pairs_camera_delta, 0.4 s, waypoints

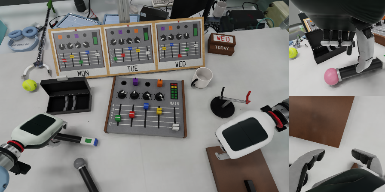R 309 209 599, 0 46 89, -93 33 -17, 52, tips 30 97 209, 31 163 208, 11 102 144, -14 105 142, -31 108 141. L -382 182 713, -4 45 89, 16 -88 45, 58, tips -32 88 215, -35 159 216, -14 98 148, 10 103 143, 26 109 141. Camera 779, 0 -46 -89

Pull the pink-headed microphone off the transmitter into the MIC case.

R: position x=+0 y=+0 z=+0 rotation rx=+0.0 ry=+0.1 rz=+0.0 grip=+1 thumb thumb_x=+0 thumb_y=+1 thumb_z=+0 index index_x=+0 index_y=+0 index_z=+0 | L: position x=-1 y=+17 z=+32 rotation rx=+0.0 ry=-0.3 rz=-0.5 grip=+7 thumb thumb_x=+0 thumb_y=+0 thumb_z=+0 index index_x=+0 index_y=+0 index_z=+0 little little_x=+0 little_y=+0 little_z=+0
